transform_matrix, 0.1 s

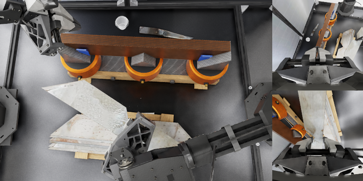R -73 7 180, 41 8 -91, -76 58 -29, 43. L 182 127 275, 24 -61 -75, -96 -28 -8, 0. Camera -129 -23 805, 26 1 -97, -1 -100 -1
right matrix: -0.502 -0.760 0.412 -0.073 -0.812 0.579 0.080 0.007 -0.299 -0.295 -0.908 0.180; gripper: 0.043
left matrix: 0.160 -0.957 0.244 0.182 -0.740 -0.279 -0.612 0.127 0.654 -0.082 -0.752 0.275; gripper: 0.000

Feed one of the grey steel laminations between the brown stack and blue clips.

right matrix: -0.564 -0.661 0.494 -0.083 -0.697 0.702 0.143 0.003 -0.442 -0.264 -0.857 0.206; gripper: 0.030
left matrix: 0.160 -0.957 0.243 0.182 -0.739 -0.279 -0.613 0.127 0.654 -0.082 -0.752 0.275
